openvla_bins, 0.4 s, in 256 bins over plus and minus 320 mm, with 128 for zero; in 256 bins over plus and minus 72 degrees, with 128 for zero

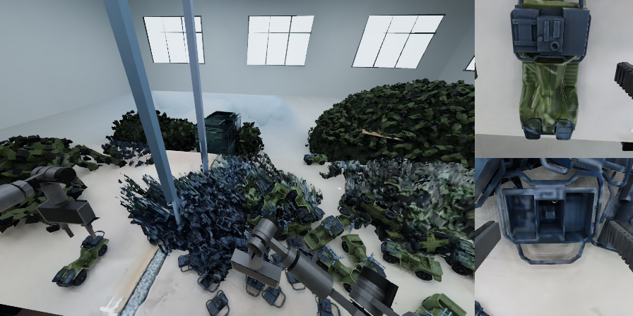R 71 474 627, 7 77 63, 92 20 -34, 70. L -653 326 680, -2 88 47, 100 4 -4, 92. Base. Camera 787, 1 -85 -53

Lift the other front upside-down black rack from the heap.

128 130 130 128 128 129 224 128 128 128 128 128 128 255 128 128 128
